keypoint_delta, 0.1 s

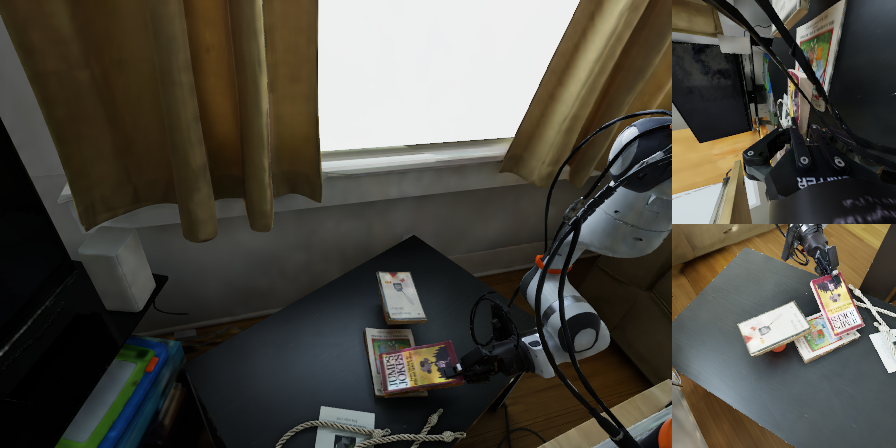R 315 778 446, -93 35 -14, 35 94 2, 15. Camera 872, 4 62 79, 100 -6 0

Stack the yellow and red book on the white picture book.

R474507496505521523496493523
